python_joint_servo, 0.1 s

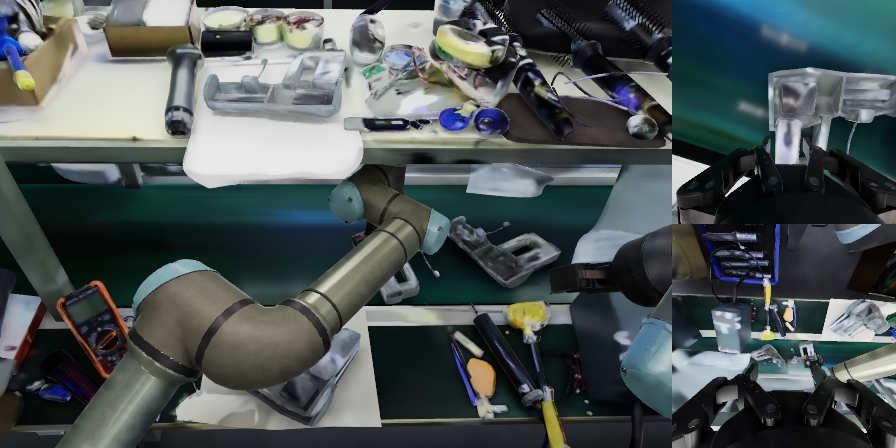R joints 45 -127 110 -95 -71 -41, 372 -360 428, 48 0 -88, 0 100 -1, 87. L joints 51 -25 34 -95 -95 122, 730 -148 26, -10 -3 -99, 34 -94 0, 56. Camera -4 -4 952, 68 -3 -73, -2 -100 2
right.servo_j([0.785, -2.224, 1.924, -1.657, -1.232, -0.708])
right.gripper.move(0.087)
left.servo_j([0.887, -0.444, 0.586, -1.651, -1.660, 2.131])
left.gripper.move(0.056)

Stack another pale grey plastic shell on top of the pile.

left.servo_j([0.883, -0.429, 0.627, -1.705, -1.660, 2.127])
left.gripper.move(0.067)
